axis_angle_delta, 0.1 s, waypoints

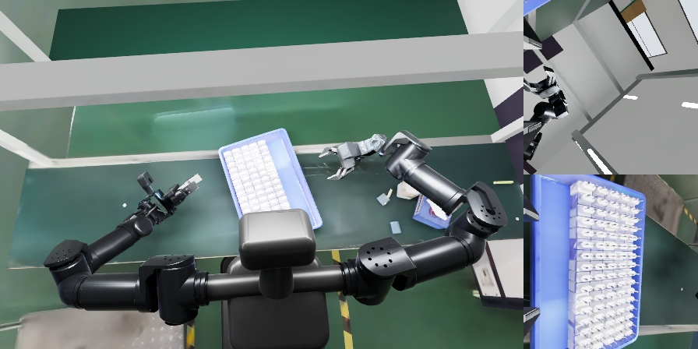R 370 -226 241, -11 70 -70, 97 24 10, 79. L 343 237 268, 40 -86 31, -61 0 79, 69. Camera 35 22 1250, 31 -1 -95, -7 -100 -1

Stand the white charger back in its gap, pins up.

right position: 0.8 -1.1 0.3; rotation: 0.87 -0.45 0.19 0.3; gripper: 7.8
left position: 0.0 -0.1 -0.1; rotation: 1.00 -0.05 -0.08 0.4; gripper: 7.0
